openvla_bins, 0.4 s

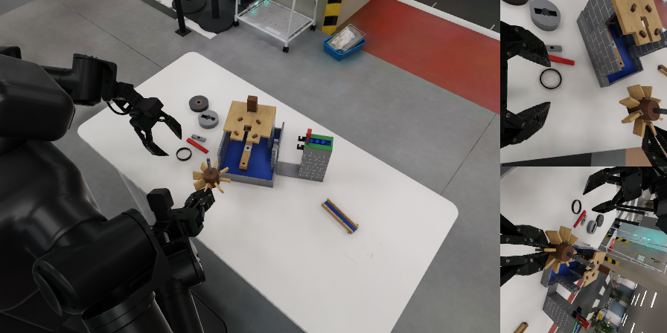R -122 72 998, 31 -49 82, 92 -6 -38, 6. L -248 -62 1158, 51 61 61, -50 78 -37, 69. Camera 976, -1 -56 -83

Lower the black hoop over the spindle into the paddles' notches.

128 128 128 128 128 128 0 128 125 137 116 120 134 189
